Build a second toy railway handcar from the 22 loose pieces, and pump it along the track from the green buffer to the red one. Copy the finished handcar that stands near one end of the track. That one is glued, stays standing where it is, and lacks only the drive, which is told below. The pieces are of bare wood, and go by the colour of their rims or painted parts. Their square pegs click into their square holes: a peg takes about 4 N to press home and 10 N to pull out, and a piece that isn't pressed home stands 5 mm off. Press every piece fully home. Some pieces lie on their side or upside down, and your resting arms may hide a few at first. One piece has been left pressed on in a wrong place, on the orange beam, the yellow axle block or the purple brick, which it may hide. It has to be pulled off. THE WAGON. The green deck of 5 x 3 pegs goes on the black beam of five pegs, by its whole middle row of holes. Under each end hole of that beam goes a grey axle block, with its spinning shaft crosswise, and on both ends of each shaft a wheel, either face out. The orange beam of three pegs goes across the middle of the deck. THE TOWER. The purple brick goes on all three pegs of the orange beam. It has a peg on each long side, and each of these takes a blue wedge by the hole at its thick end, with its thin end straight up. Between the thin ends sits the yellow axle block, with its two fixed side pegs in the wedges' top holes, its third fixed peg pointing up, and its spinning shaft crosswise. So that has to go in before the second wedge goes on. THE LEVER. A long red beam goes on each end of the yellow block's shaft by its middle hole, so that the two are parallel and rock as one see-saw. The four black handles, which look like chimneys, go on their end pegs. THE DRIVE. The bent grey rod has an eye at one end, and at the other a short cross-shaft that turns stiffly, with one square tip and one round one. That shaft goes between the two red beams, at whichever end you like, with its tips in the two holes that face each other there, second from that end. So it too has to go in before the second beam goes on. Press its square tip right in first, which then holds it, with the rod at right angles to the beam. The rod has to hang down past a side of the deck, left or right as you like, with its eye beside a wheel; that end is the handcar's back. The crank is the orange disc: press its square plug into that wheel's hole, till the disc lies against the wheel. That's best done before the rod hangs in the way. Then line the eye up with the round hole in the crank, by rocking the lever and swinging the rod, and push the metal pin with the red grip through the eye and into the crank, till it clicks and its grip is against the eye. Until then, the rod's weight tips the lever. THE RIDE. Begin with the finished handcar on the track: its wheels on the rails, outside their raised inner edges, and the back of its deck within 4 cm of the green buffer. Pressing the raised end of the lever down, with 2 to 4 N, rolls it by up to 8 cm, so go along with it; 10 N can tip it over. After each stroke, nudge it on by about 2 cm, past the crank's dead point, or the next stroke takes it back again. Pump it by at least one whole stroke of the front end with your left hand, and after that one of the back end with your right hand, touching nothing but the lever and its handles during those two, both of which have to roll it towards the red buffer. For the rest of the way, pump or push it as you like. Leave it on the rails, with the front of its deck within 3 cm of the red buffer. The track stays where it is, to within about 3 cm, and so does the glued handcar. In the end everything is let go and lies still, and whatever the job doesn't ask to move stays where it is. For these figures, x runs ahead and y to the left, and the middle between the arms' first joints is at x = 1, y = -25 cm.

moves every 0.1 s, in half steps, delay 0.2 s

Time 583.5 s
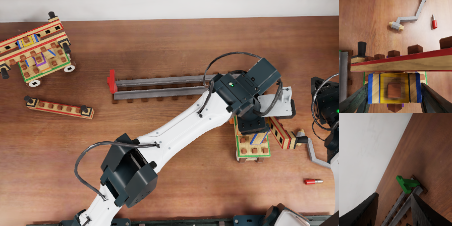C569 R600671337494545589544581462042 L564678312555583500501500400062

L500506500
L497506501
L497506501
L497504501
L497504501
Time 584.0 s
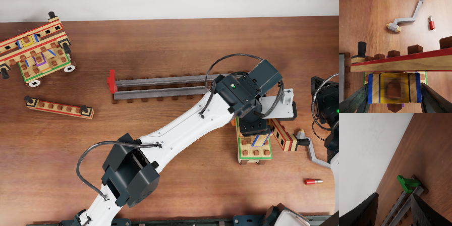C569 R600671337493544589545581463042 L564678311556583499500499400062

L497504501
L497504501
L497504501
L497504501499498502530
L497504501499498502530
L496504501499498502524
L494506500
L494506500
L494506500
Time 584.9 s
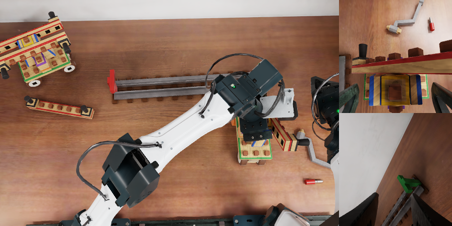C569 R600671337493544589544582463042 L565678311557582500499500400091

R522504484494508494500 L481486500
R545508469489514488500 L466466501
R563508454485520482500 L461422497499498497500
R571504448483522475500 L461374495500498487500
R550498465489516477500 L509336486497494465500
R529496483493508483500 L556320473493490447500
R510498495496502488500 L575340448481490445500
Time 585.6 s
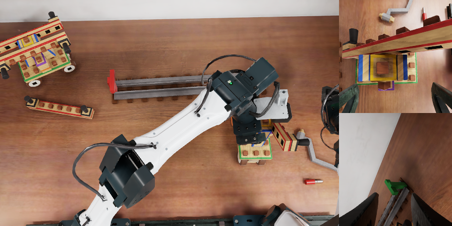C569 R610673329506552585543575450042 L559671308554584495501494400091

R508498496496502492500 L575364431470492447500
R506500496498502493500 L557420433470496460500
R505500498498500495500 L535464447473498469500
R503500497 L510508465477498486500
L499530478484498497500
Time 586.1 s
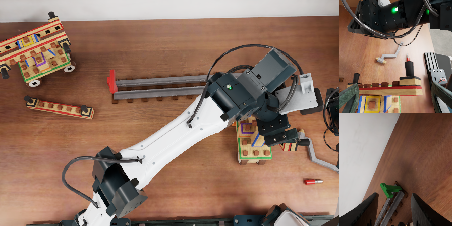C569 R611673329509553584546573449042 L573650301579561491501484401091

L496516486490498499500
L498490489
L499470491500500494500
L499468491501500492500
L499468491503500492500
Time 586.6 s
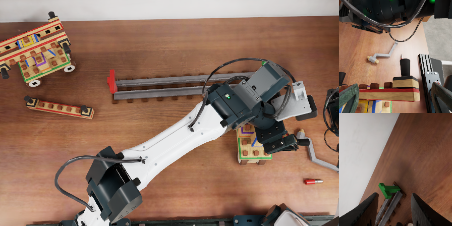C569 R611673328509554584547572449042 L573658299578561488503477403091

L499470491500500494500
L498476493
L501486496
L503494499
hold
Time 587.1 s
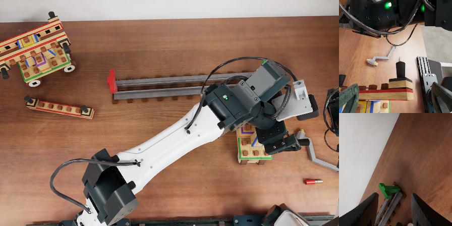C569 R611673328509554584547572449042 L573654298580559488502477403091

hold
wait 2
L499516502
L500532500
L494542498
L493544495
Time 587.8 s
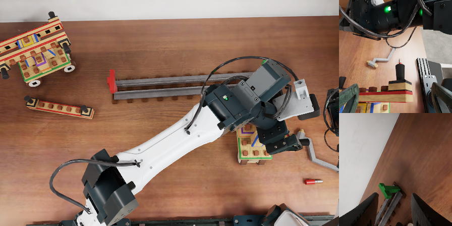C569 R611673328509554584547572449042 L574654298581557489502478402091

L493540483
L496540469
L493550459
L494552462
L491558471500496506500
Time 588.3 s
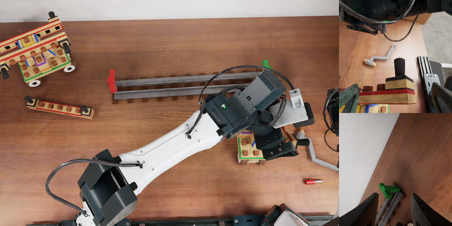C569 R611673328509554584547572449042 L574661294581557487500477403091

L491562478500494506500
L490560486499494508500
L490552492499494508500
L492540499500494506500
L491534501501496504500
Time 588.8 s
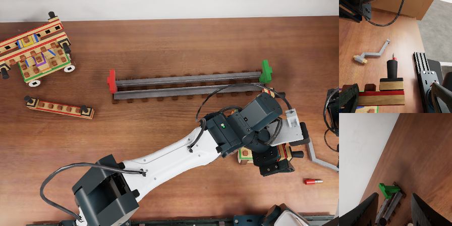C569 R611673328509554584547572449042 L574670288581557486500477403091

L492530499501496504500
L492528499500496506500
L491522501500496506500
L493518502501496504500
L492510504501496504500
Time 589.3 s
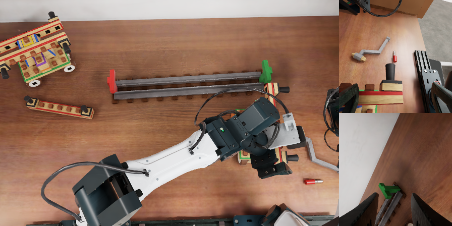C569 R611673328509554584547572449042 L574673287581557486500477403091

L492502504501496504500
L492486504502496505500
L492468504
L499462508
L503464510506496496500
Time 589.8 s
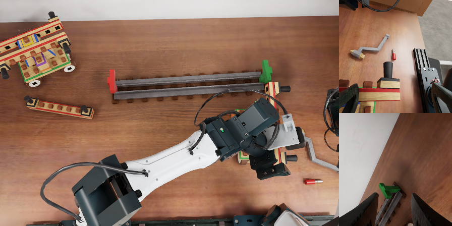C569 R611673328509554584547572449042 L572673287579560485501475403091

L503476510505496498500
L501490509
L501492509
L501492509
L502492507
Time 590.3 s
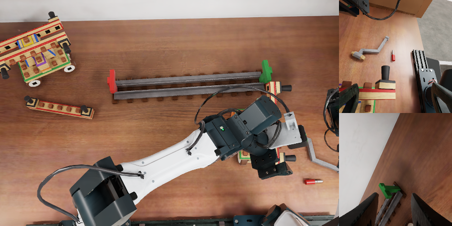C569 R611673328509554584547572449042 L572670287580559486501476403091

L501494504
L501498503
hold
hold
hold
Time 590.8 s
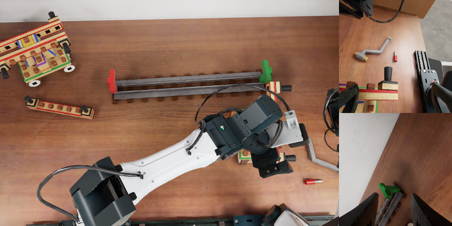C569 R611673328509554584547572449042 L573669288580559488502477403091

R503522484489510507509 L497478522510502497500
R507542468478520516509 L494458547518504491500
R514568435460538524505 L481436580520496492500
R525584409445550530500 L461430607517488495500
R525584386435560528500 L446444606499476502500
R523576374432562525500 L442458592486470504500
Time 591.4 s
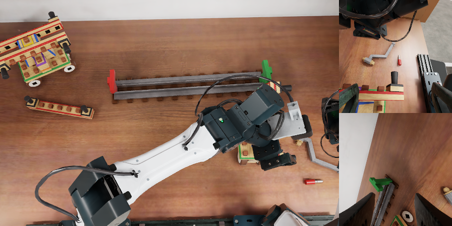C569 R609683319508572569528565429051 L570659296581558494505483402091

R509566364429560516500 L462484555485478505500
R501558356427556509500 L481498529489488502500
R493550362429538492500 L495506513496494501500
R487546368431522478500 L497512509
R492560402445502468500 L497512509
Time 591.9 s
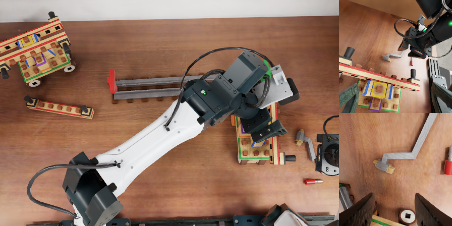C569 R606696291508597522491523403051 L564652307581559501517479404091

R492580425454488467500 L497512509
R505580449468488476500 L497512509
R510570459476494485500 L497512509
R507550467480496491500 L498512506
R499538468480496497500 L499514502
